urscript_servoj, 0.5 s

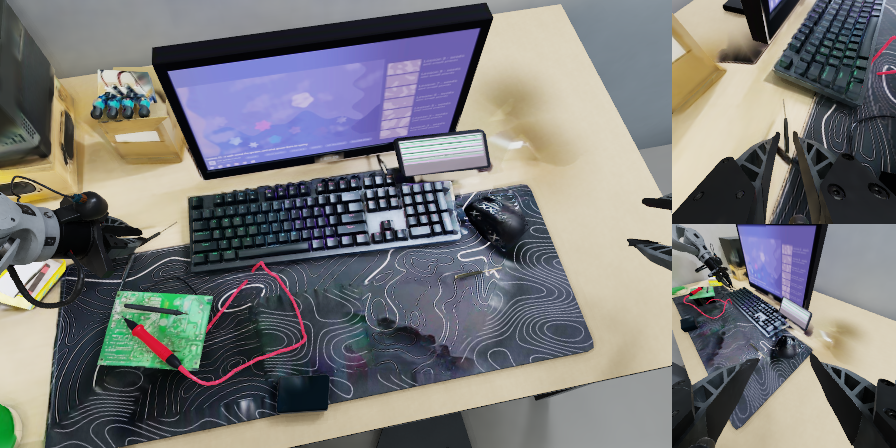R joints -63 21 16 -85 79 -28 56, 307 -472 196, 58 58 -57, 71 -70 0, 69. L joints 36 -38 -14 -66 -35 15 -48, 504 229 26, 25 -52 -82, -91 -42 0, 22. Camera 101 -23 806, 42 -8 -90, -19 -98 0
servoj([-1.1024, 0.3645, 0.2755, -1.4817, 1.3853, -0.4883, 0.9764]) # right
rq_move(40) # right
servoj([0.6341, -0.6614, -0.2409, -1.1510, -0.6127, 0.2546, -0.8328]) # left
rq_move(188) # left

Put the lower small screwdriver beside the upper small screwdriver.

rq_move(37) # right
servoj([0.6485, -0.7044, -0.2338, -1.0970, -0.6068, 0.2270, -0.8213]) # left
rq_move(255) # left
